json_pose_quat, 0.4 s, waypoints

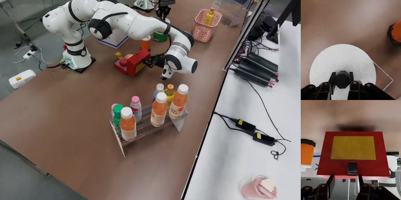R 486 -388 163, -89 23 -39, -24 -97 -2, 45. L 358 102 171, 11 -6 -99, -58 -81 -1, 28. Camera 867 -1152 877, -24 54 -81, 88 47 5
{"right": {"position": [0.486, -0.388, 0.163], "rotation": [0.078, -0.828, 0.096, 0.547], "gripper": 0.045}, "left": {"position": [0.358, 0.102, 0.171], "rotation": [0.014, 0.950, -0.307, 0.060], "gripper": 0.028}}

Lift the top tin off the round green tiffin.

{"right": {"position": [0.457, -0.397, 0.196], "rotation": [0.037, -0.896, 0.041, 0.440], "gripper": 0.052}, "left": {"position": [0.408, 0.104, 0.207], "rotation": [0.020, 0.948, -0.312, 0.069], "gripper": 0.000}}
